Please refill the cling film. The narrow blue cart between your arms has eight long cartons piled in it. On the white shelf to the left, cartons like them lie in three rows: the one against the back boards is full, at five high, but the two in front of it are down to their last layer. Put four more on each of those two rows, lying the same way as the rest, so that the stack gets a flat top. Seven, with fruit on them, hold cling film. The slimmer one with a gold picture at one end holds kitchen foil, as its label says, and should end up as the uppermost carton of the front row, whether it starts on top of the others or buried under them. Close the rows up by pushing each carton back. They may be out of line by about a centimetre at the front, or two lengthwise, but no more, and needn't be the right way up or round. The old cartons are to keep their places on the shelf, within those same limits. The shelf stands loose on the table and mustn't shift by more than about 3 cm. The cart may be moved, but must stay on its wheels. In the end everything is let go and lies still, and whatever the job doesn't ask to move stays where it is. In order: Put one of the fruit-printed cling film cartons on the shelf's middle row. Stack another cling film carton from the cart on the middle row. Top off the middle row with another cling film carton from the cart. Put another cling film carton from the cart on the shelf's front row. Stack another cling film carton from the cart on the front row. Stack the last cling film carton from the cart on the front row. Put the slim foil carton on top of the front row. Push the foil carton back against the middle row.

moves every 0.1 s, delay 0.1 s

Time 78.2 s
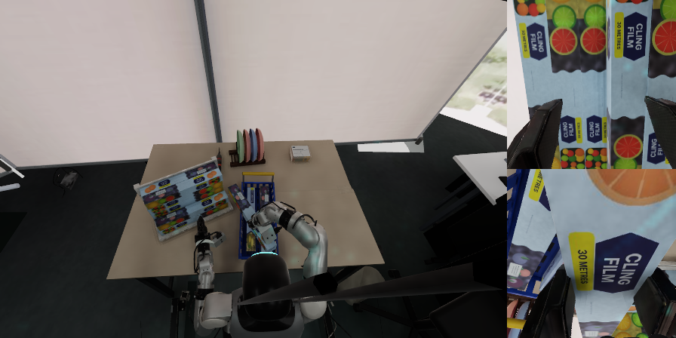C552 R504718349482594529415500447038e545659313 L450723355482503598499600497061e460734265

R485494496501485500490 L528490484501522499500
R486495497501486501490 L528490484501522499500
R486496497501486501490 L527490483501522499500
R486497497501486501490 L527490483501522499500
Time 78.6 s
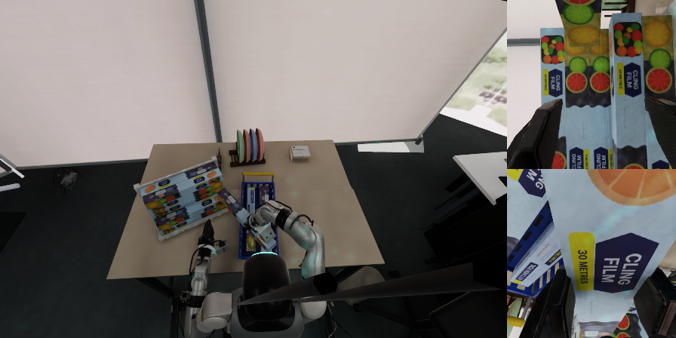C552 R500717347477594525426500433038e542659313 L460721350509502600498600498061e454730259

R486497497501485501490 L527491483501522499500
R487497497501486501490 L526491483501522499500
R487497497501487501490 L526492483500521499500
R491497499501492501490 L524495490499518499500
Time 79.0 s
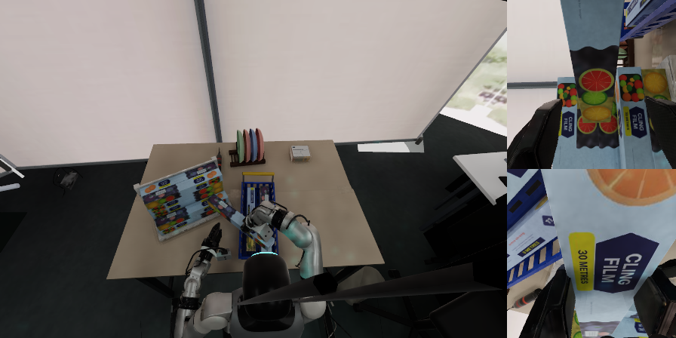C552 R495717345473594521439500421038e540660313 L471717345537501593498600499061e448726258

R495497501501496501490e501504503 L522496496499515499500
R498497502e502504503 L520498500499512499500
R498497502 L514501500498508499500
R499495503 L509502503498504499500
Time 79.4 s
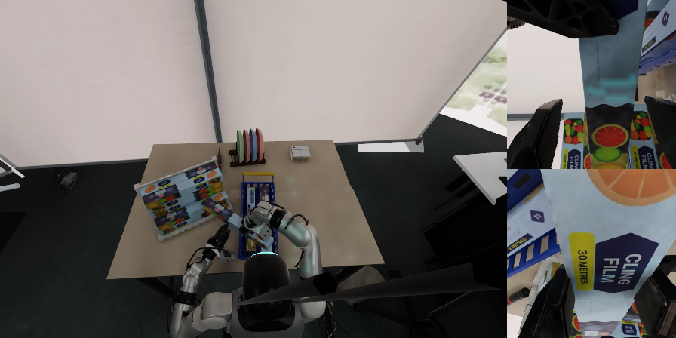C552 R494717344472594518444499417038e539662314 L480715344553500585499600501061e445724261

R499496503 L505502506
R499497502 L504502508
R499498501 L502503507
L501503507
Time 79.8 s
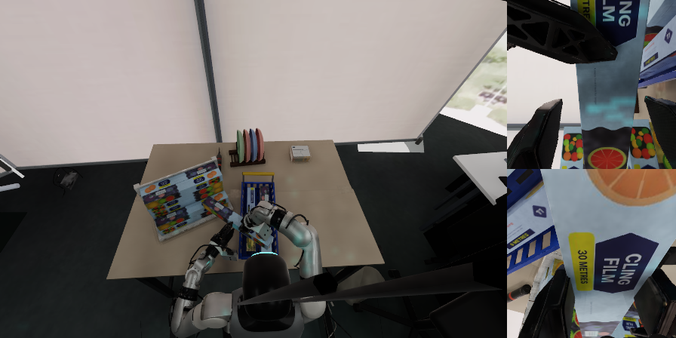C552 R494716345471594519444499417038e539662314 L484715345557500582499600500061e445725265

L501503507
L501503508
L499503505
L497503503
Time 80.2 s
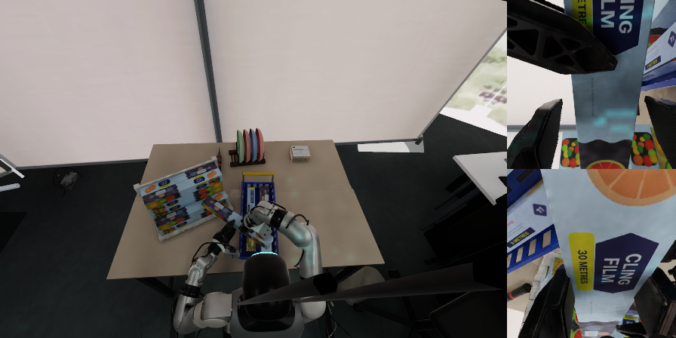C552 R493716345471594519444499417038e539661314 L485715347557500582499600500061e446726267

L496502502
L496502502
L496501501
L496501501
L496501501
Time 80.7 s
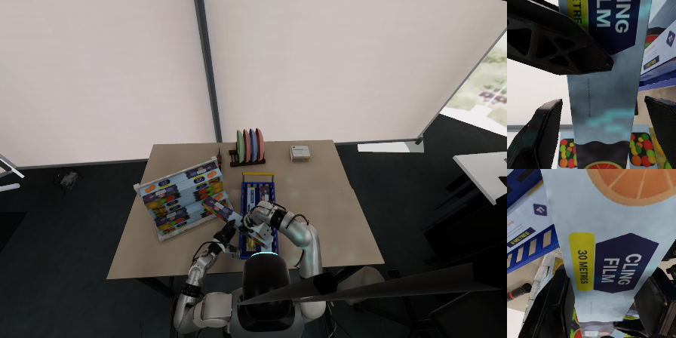C552 R493716345471594520444499417038e539661314 L485716348557501582499600499061e446726268

L497500501
L497500501
hold
hold
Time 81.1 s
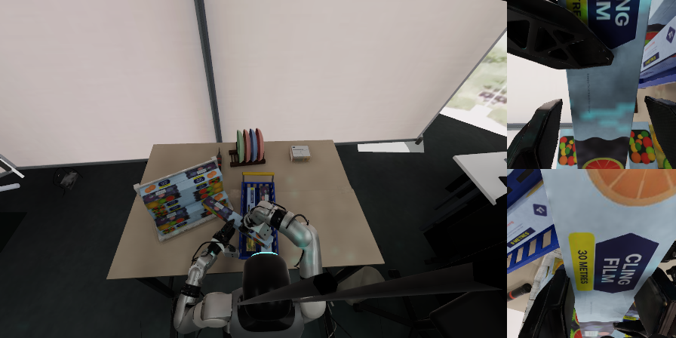C552 R493716345471594519444499417038e539661314 L485716348556501583499600499061e446726267

hold
hold
L500499499500501500466
L499499499500501500466
